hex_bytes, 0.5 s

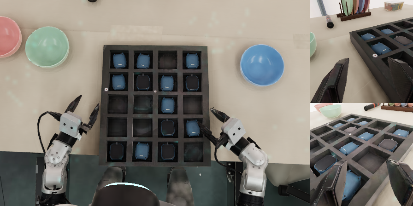R 146 907 164, -69 22 69, 72 11 69, 49. L -184 906 207, 43 17 89, 89 5 -44, 50. Camera 987, 0 97 22, 100 0 0

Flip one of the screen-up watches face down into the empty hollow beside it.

8E8819849A4F5405296979068B77E172396EA83687
